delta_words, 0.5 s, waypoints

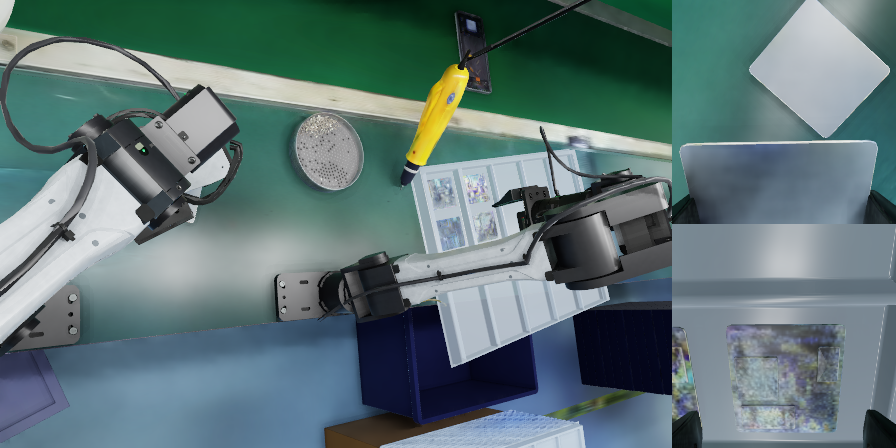R 782 650 176, 4 100 3, 24 2 -97, 67. L 117 625 150, 23 95 19, 53 4 -84, 65. Camera 702, 52 84 18, 85 -53 0

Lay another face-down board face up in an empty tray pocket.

R left 63 up 72 away 7 tipaway 7 ccw 3 tipright 1 open 23 L right 17 up 66 near 3 tipaway 6 cw 5 tipright 18 close 6
